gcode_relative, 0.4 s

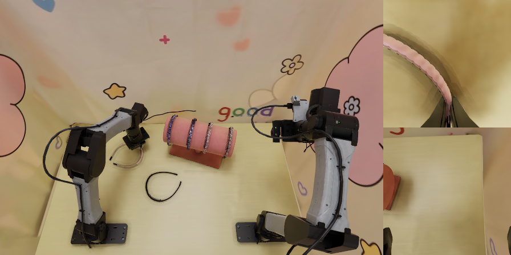R 267 -358 312, 47 -2 -88, -2 -100 1, 98. L 370 204 19, -1 0 -100, 58 -81 0, 5. Camera -98 -22 912, 54 -2 -84, -1 -100 2

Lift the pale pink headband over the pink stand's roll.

T2 G91 G1 X-4.6 Y-8.1 Z48.5 A-6.1 B-2.1 C-1.0 S0.0
